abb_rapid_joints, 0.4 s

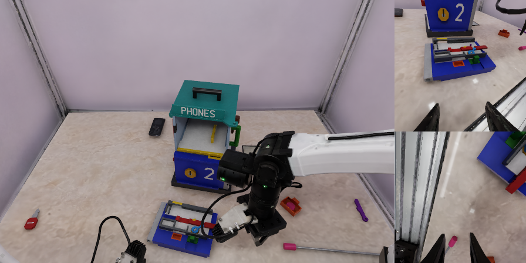R joints 62 99 73 -66 -7 -48, 120 -125 91, -14 3 -99, 93 34 -12, 31. L joints -107 94 21 18 -62 -62, 66 114 46, 76 -52 -39, -50 -85 15, 60. Camera -174 19 664, 76 -2 -65, -2 -100 0
T_ROB_R: MoveAbsJ [62.5,98.8,72.9,-66.0,-7.1,-47.7], vmax, fine, tool0;
T_ROB_R: g_MoveTo 31.0;
T_ROB_L: MoveAbsJ [-107.3,94.1,20.5,18.0,-62.4,-61.7], vmax, fine, tool0;
T_ROB_L: g_MoveTo 59.6;

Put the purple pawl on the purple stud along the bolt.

T_ROB_R: MoveAbsJ [53.1,85.8,58.3,-63.1,-5.4,-32.7], vmax, fine, tool0;
T_ROB_R: g_MoveTo 31.7;
T_ROB_L: g_MoveTo 60.0;
